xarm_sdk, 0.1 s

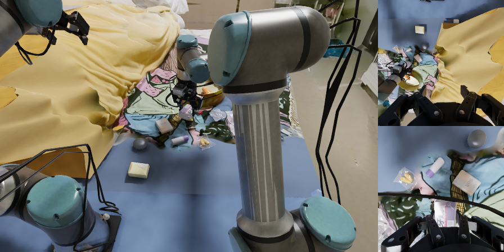R 542 50 51, -1 0 -100, 35 94 0, 55. L 372 368 423, 48 -1 -88, -2 100 -2, 88. Camera -288 -29 735, 73 6 -68, 9 -100 0
right.set_servo_cartesian([541.7, 49.7, 51.4, -179.8, -0.2, 159.4])
right.set_gripper_position(529)
left.set_servo_cartesian([372.3, 368.0, 423.4, -178.5, 28.6, -178.3])
left.set_gripper_position(850)

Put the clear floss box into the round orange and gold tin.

right.set_servo_cartesian([608.2, 44.5, 108.0, -179.9, -0.1, 155.6])
right.set_gripper_position(140)
